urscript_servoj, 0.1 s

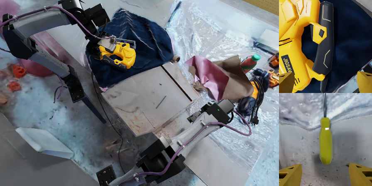R joints 7 136 126 -71 0 2, 492 -249 84, 14 2 -99, 9 -100 -1, 54. L joints -4 73 77 -79 2 48, 243 289 220, 24 -5 -97, -77 -62 -16, 72. Camera 164 -263 776, 21 40 -89, 89 -46 0
servoj([0.1198, 2.3777, 2.1917, -1.2390, -0.0032, 0.0370]) # right
rq_move(107) # right
servoj([-0.0632, 1.2827, 1.3417, -1.3833, 0.0341, 0.8451]) # left
rq_move(59) # left

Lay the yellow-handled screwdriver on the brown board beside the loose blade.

servoj([0.1208, 2.4257, 2.1558, -1.1530, -0.0042, 0.0313]) # right
rq_move(108) # right
servoj([-0.0608, 1.2857, 1.3469, -1.3811, 0.0292, 0.8475]) # left
rq_move(56) # left
